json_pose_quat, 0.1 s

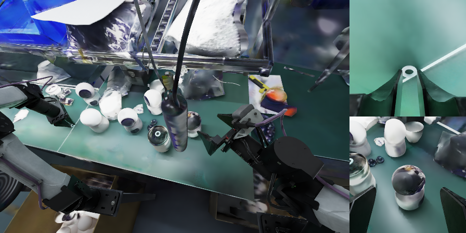R 261 -71 307, 69 72 -3, 72 -69 -1, 87. L 305 627 135, 15 13 -98, 69 -72 1, 19. Camera 60 -24 695, 49 16 -86, 13 -99 -11
{"right": {"position": [0.261, -0.071, 0.307], "rotation": [0.275, -0.661, -0.280, -0.639], "gripper": 0.087}, "left": {"position": [0.305, 0.627, 0.135], "rotation": [0.034, -0.923, -0.370, -0.096], "gripper": 0.019}}

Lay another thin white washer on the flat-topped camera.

{"left": {"position": [0.308, 0.628, 0.173], "rotation": [0.047, -0.921, -0.365, -0.130], "gripper": 0.007}}
